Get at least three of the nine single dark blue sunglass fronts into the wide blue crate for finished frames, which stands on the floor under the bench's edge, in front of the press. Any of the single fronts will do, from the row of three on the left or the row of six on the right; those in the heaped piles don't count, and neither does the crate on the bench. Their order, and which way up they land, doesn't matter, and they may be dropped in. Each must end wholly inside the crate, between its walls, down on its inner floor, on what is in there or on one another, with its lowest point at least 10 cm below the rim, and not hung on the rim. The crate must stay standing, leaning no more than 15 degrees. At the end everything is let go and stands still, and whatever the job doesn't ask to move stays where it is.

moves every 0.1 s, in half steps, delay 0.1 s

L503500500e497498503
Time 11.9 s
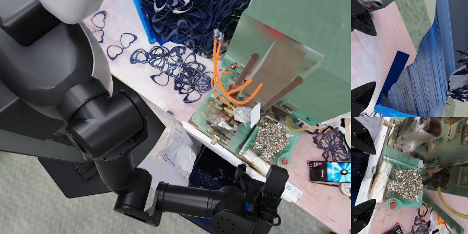C579 R568764258521582554594499465092e471719243 L426731427573559535542501409092e333691335

L511504497499502499500e487490513
L523508492499506496500e476480527
L531516486499508496500e466470539
L536526476493506496500e460460553
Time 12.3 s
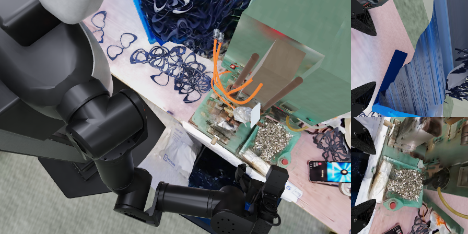C579 R568764258521582554594499465092e471719243 L430732426575557533540501408092e329687341

L537534469487504496500e457454567
L533544465483502497500e458448577
L523556461480498500500e464444586
L507572456476492504500e471440593
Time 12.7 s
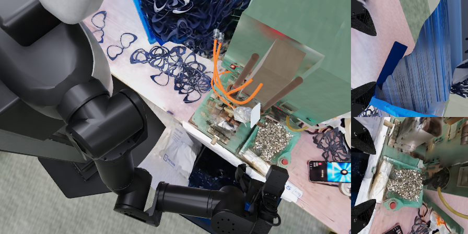C579 R568764258521582554594499465092e471719243 L437738422577557529540492409092e322679353

L489588452470486510500e481440597
L468602450467482518500e489444600
L445610450467480524500e499450599
L426612450470478529500e509454595
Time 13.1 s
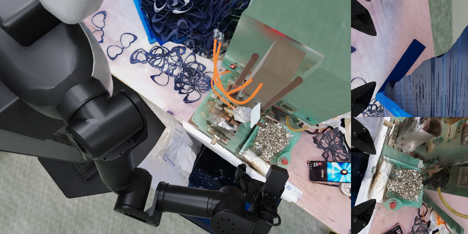C579 R568764258521582554594499465092e471719243 L433754415569568527553478418092e319668372

L406612450474478537500e516464588
L397604450477480539500e522472579
L396588454481482538500e523480570
L404570459486486534500e521484555
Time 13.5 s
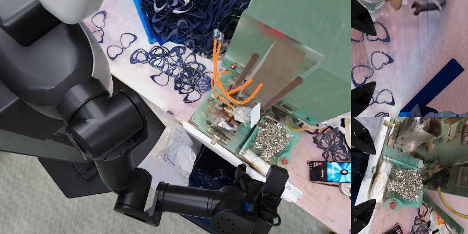C579 R568764258521582554594499465092e471719243 L412777406542588524573483434092e322661390

L423550467488490525500e517490540
L451528478493494515500e511494523
L477512488499498507500e504498510
L494504494
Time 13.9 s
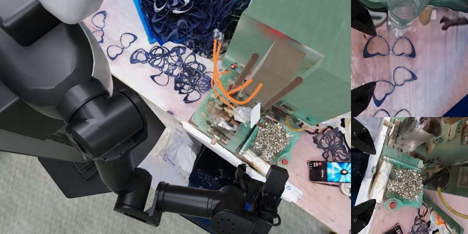C579 R568764258521582554594499465092e471719243 L401784402529593521578489439092e325659396

L499502496
hold
hold
L494518506e503510503
L483552520e508530509
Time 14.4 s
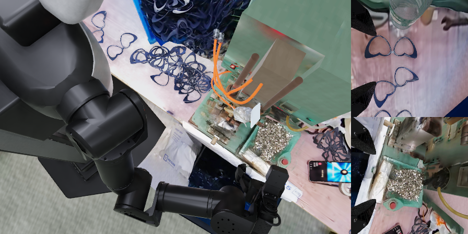C579 R568764258521582554594499465092e471719243 L401785402529593521578489439092e325661397

L473578529503500500500e515544513
L473568527504500501500e515538513
L486534508e508518509
L499508501
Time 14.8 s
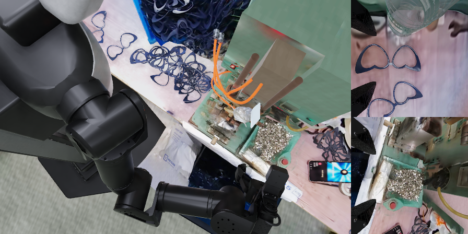C579 R568764258521582554594499465092e471719243 L396797407529593523579491439092e327666399

hold
hold
hold
L501500499500500500460
L501500499500500500460
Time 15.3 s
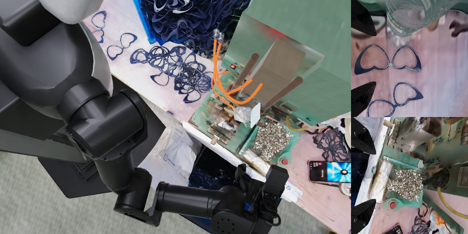C579 R568764258521582554594499465092e471719243 L397797407529593523578491439088e327666399

L500500500500500500463
L500500500500500500480
L499500499500500500488
L499500499500500500488
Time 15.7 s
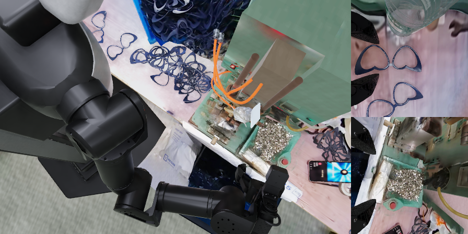C579 R568764258521582554594499465092e471719243 L397797407529593523578491439063e327666399

L500500500500500500488
L501474496
L504446493
L516422479
L523410463
L517442475
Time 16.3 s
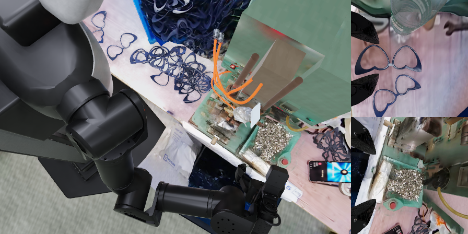C579 R568764258521582554594499465092e471719243 L398786403528593523578491439063e326659398

L509478497
L501496507
L501498504
L503498506
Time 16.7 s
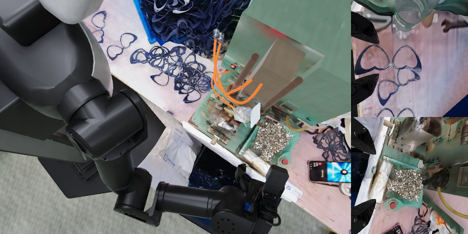C579 R568764258521582554594499465092e471719243 L399781400529593522579490439063e324656396

L503498506
L501498504
hold
hold
L503500500e500502500
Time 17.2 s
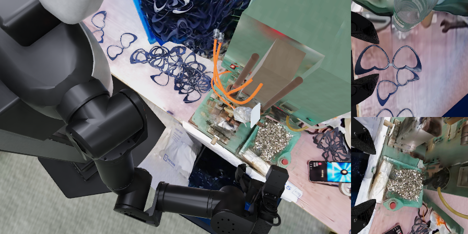C579 R568764258521582554594499465092e471719243 L399781401529593523578491439063e324656396

L511500494500504497490e500506500
L523500486497506494490e499510496
L533500473494508491490e499518493
L546498466494510489490e497524491
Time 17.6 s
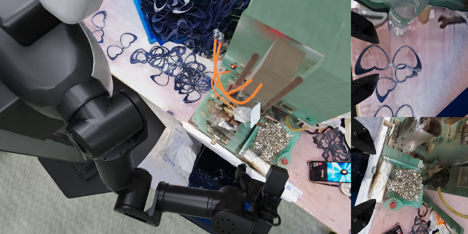C579 R568764258521582554594499465092e471719243 L404780400533592521576488436063e324658395

L556498460494514486490e499532490
L567496454493516484490e500538489
L577492447493518482490e503544489
L587488440493522479490e507548490
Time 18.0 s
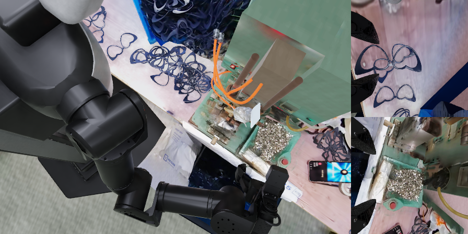C579 R568764258521582554594499465092e471719243 L415780393543589515567479429063e324664394

L591484433492524477490e509554492
L598478429493528476490e514558494
L601472423493530476490e520562497
L603466416495534474490e527566499
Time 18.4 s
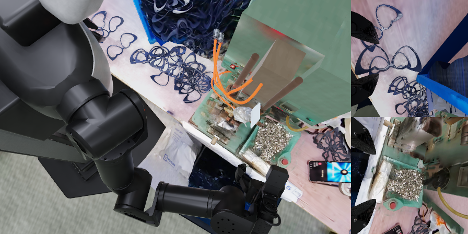C579 R568764258521582554594499465092e471719243 L437775378560580499545465418063e327676392

L601462412496536473490e533568502
L597458408497538475490e541568507
L591454405499542476490e547568513
L586450405502544476490e555564519
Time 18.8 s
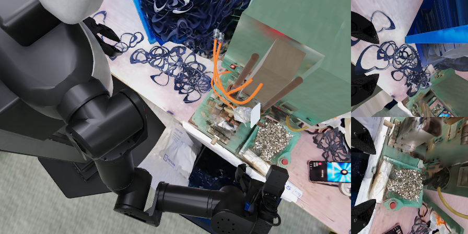C579 R568764258521582554594499465092e471719243 L456767360571568480513459410063e335689394

L577452407504546476490e561560522
L563454407506548477490e568554526
L552458413509548480490e572546530
L542464420513548482490e576540535
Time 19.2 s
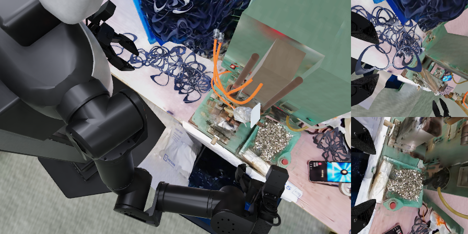C579 R568764258521582554594499465092e471719243 L469759343570559460477465409063e348700399

L530470428517546483490e579532538
L519478437520546486490e580522539
L510486448523546489490e582516540
L506494463524544490490e582506540
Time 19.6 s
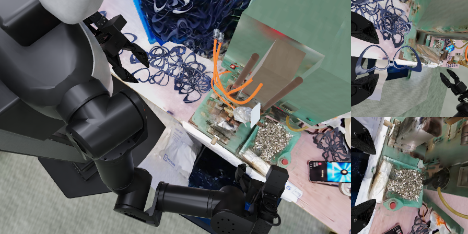C579 R568764258521582554594499465092e471719243 L474755333562559448449480416063e361705405

L500500475526540492490e579498540
L497508489528536495490e576490540
L493512499528534497490e573486537
L493514510528530497490e568480535
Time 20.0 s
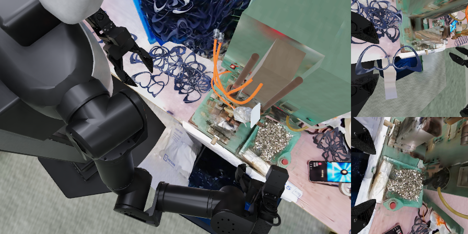C579 R568764258521582554594499465092e471719243 L475756330549568445426500433063e378704414

L493514518530528499490e562476532
L493516524528524500490e556476529
L495512527524520499490e548474526
L494514528521516502490e539474523
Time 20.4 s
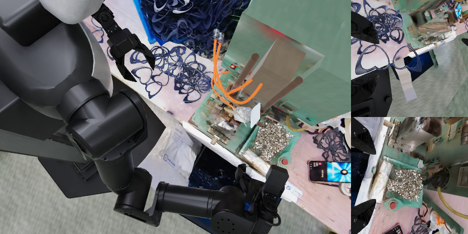C579 R568764258521582554594499465092e471719243 L474758336542578453416513447063e390699420

L495512527520512503490e534478517
L497510523516510502490e527482513
L496506516511508500490e515484510
L493506510507504501490e508490506
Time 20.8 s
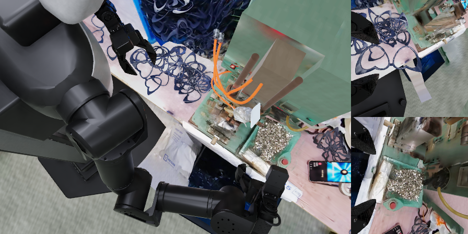C579 R568764258521582554594499465092e471719243 L475759341539582459413518454063e395696423

L493504501e503496503
L494504497
L493504496
L493506496
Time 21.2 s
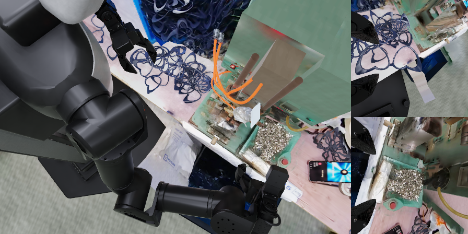C579 R568764258521582554594499465092e471719243 L474760342538583460413519455063e396695423

L496504499
hold
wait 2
R496502499497498500500e496498496
R482510496494490500500e486494483
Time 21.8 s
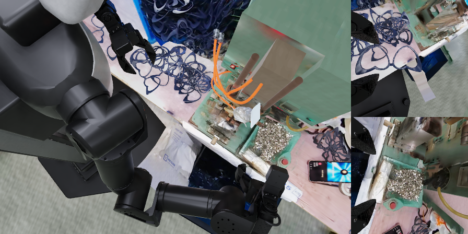C579 R568764258520582554594499465092e470718241 L474760342537584460412518455063e396695423

R460520494489480500500e471484464
R436530489483472500500e457474447
R414536492482464501500e445464436
R391542495483456505500e443452430
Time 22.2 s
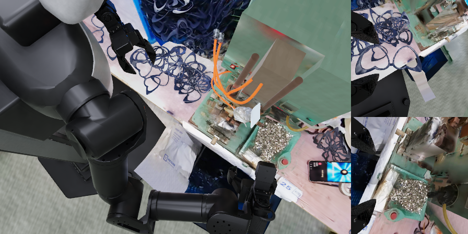C579 R557769257512586549599495484092e464713233 L474760341538584460412518456063e396695423

R370544499487452510500e443440424
R350542501491452514500e443430424
R335536503494454517500e446422430
R329526505500456520500e453418437
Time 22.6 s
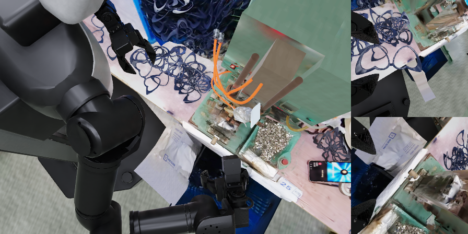C579 R533776259493589545599501514092e454703221 L474760341538584460412518456063e396695423

R329514505505462523500e462416444
R340504506507470521500e469422454
R360496503508476520500e476432464
R391490503508482517500e486448474
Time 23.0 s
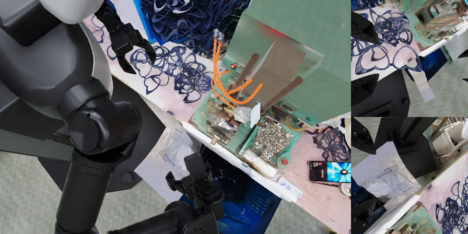C579 R501778261470585544591512539092e447688211 L474760341538584460412518456063e396695423

R435494499504490510500e493468484
R475498500e497486494
R493498501
hold
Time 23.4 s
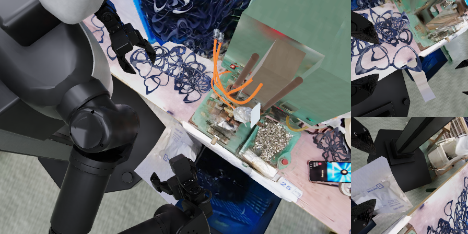C579 R490776261462581544588516545092e445682208 L474760341538584460412518456063e396695423

hold
hold
R490500530506502503500e493510507
R472498609524506504500e476542529
R456480709547510508500e460578559
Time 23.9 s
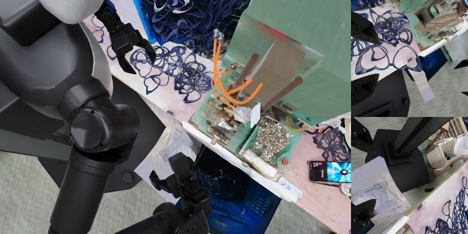C579 R488776266462579548588516545092e444684210 L474760341538584460412518455063e396695423

R451446781562510509500e457598587
R458404797566506508500e462600601
R469384757561504505500e474584599
R483406668542502503500e487552569
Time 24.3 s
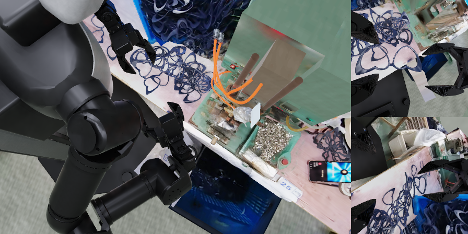C579 R478761324462547579590502543092e436701226 L474760341538584460412518456063e396695423

R494456571518500502500e498522530
R501490516
hold
hold
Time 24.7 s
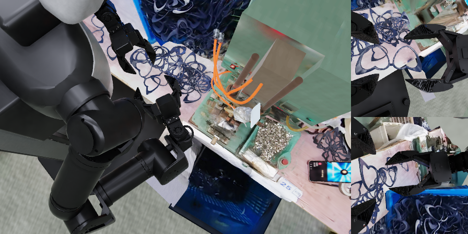C579 R477755332461540583590499543092e434706232 L474760341537584460412518456063e396695423

hold
R500498500501500499460
R497500500501500499460
R496502499500500500463e517490475
R497502497499500501479e517490475
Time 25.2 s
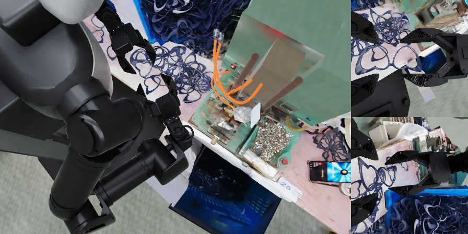C579 R477755333462540583590498543065e435706231 L474760342538584461412518455063e396695423

R497500497499500501485 L499498496
R499500499500500500485 L499498496
R499500499500500500485
hold
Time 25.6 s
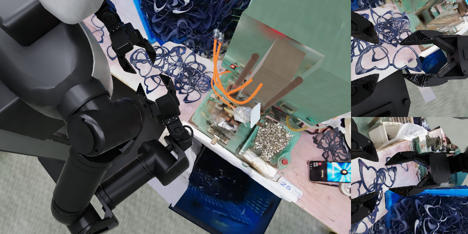C579 R477755332461540583590499543065e436705229 L474760342538584460412518455063e396695423

hold
L493488513497502500518
L486478525494502503518
R503504500 L480470542494500503514
L490466555496496501506
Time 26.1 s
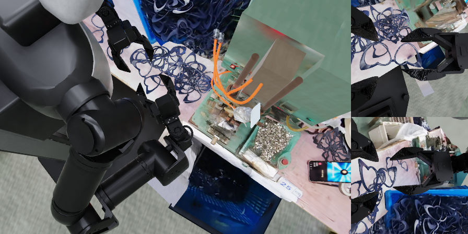C579 R477755332462540583590499543065e436704229 L471758343535583456411514457076e392692426

L495480541
L508492523
L507498510
L507498510
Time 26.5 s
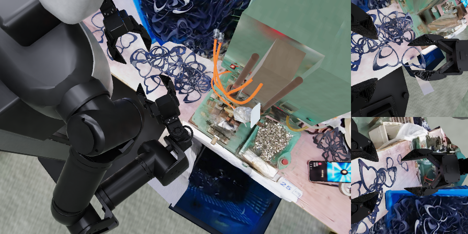C579 R477755332462540583591499543065e436704229 L469754348534582455411513456080e386687428

L506500509
L507500510
L507500507
L506500506
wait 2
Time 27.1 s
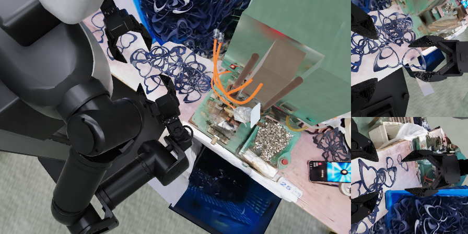C579 R477755332462540583590499543065e437705229 L469754349535582456412513455080e386687428

L500500497e500500500
L502498484494498497500e496504499
L502494465487498496500e490508496
L500492452482496496500e485512493
L505484442475492494500e480514491
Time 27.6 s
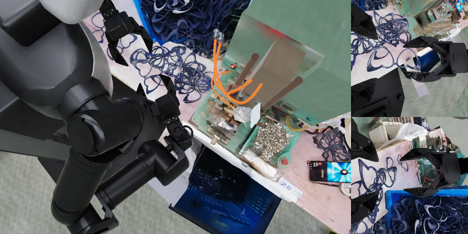C579 R477755332462540583590499543065e437705229 L471753343539578450413513452080e385688427

L509476435469488491500e475514488
L513470436463482491500e470516487
L516462439459476493500e468516484
L524458454458468494500e466518483
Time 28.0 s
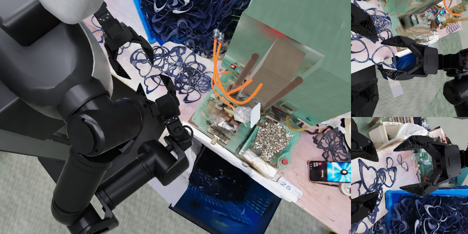C579 R477755332462540583590499543065e437705229 L474746332550562439419507441080e380690425

L531452469455460497500e465518481
L535456493453452501500e462516478
L538464522455446505500e459514478
L536482551456438512500e458512477
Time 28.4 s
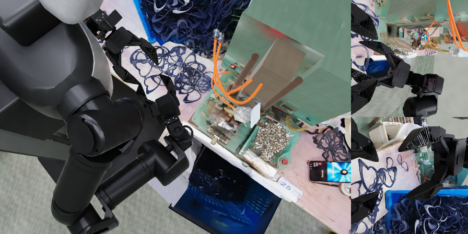C579 R477755332462540583590499543065e437705229 L483735328571540442442486420080e373693422

L530502577456432518500e458510477
L516528599459428524500e456508476
L495558617463424531500e456504476
L468584627467424538500e458500477
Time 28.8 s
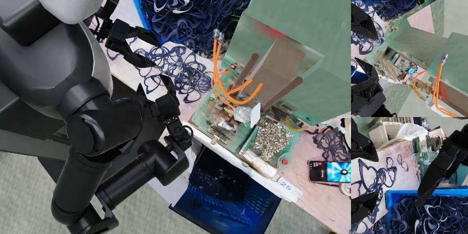C579 R477755332462540583590499543065e437705229 L489736347589537474492455411080e365695417

L439606627470426544500e459498478
L411618621473428546500e461496480
L384624608477430548500e463494480
L362622591480434551500e466494483
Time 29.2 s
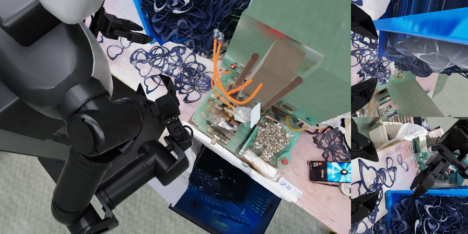C579 R477755332462540583590499543065e437705229 L472761377574566515560447439080e356695412

L348612568481440549500e470492484
L345596551484448547500e472490486
L348582531487456544500e476492487
L365562520490462538500e480494488
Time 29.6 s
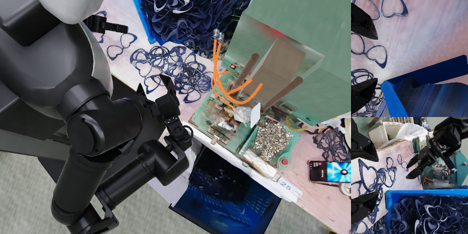C579 R477755332462540583590499543065e437705229 L441781389538588529592469476080e351693410

L388546509491470531500e486494491
L417530503494478523500e489496494
L450516501496488513500e493498496
L480506497497496506500e496498499
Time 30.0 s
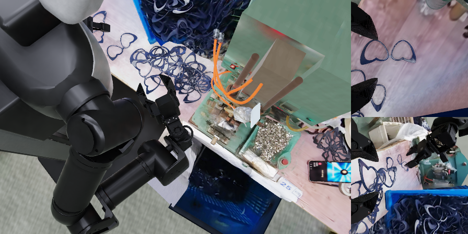C579 R477755332462540583590499543065e437705229 L424787391518594530598483492080e348692408

L496502499
hold
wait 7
R502508487497502500490e501494493
R509528455489506503490e504480476
